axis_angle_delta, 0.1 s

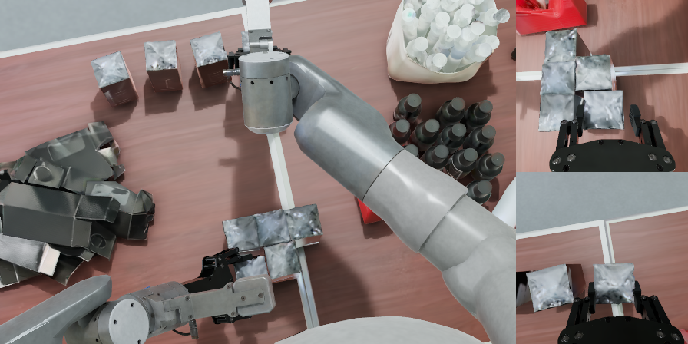R 556 -38 100, 50 -6 -86, -11 -99 0, 42. L 238 40 107, 15 -64 -75, -98 -1 -19, 53. Camera 138 40 1253, 21 -4 -98, -18 -98 0

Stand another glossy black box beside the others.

right position: 0.0 0.1 1.4; rotation: -0.74 -0.66 0.13 0.1; gripper: 0.0
left position: 0.0 0.0 1.1; rotation: 0.30 0.90 -0.31 0.1; gripper: 5.3
